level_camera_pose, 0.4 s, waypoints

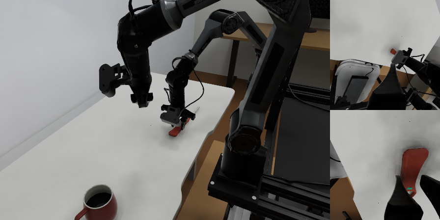R 54 583 791, 6 99 11, -87 0 50, 38. L -64 319 577, 1 86 51, -14 -51 85, 54. Camera 611, 0 54 84, 100 0 0
R514646448506599511413500550038 L484580394501586551486449585054

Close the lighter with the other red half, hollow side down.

R514633451506599511413499549060 L484580394501586551486449585055
